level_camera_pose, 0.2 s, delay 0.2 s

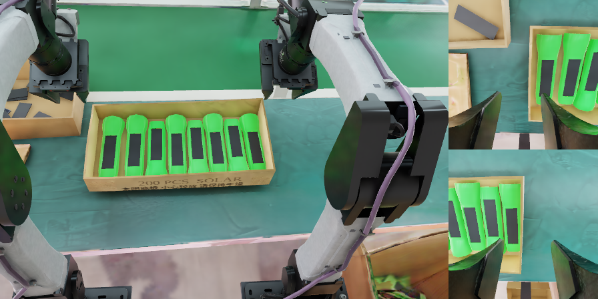R 169 530 520, -4 89 45, 100 0 9, 57. L -257 531 475, -4 90 44, 100 0 9, 47. Camera 718, 8 82 57, 100 -9 0
R542633380496589545600500509057 L436633369496590544600500509047

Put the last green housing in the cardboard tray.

done
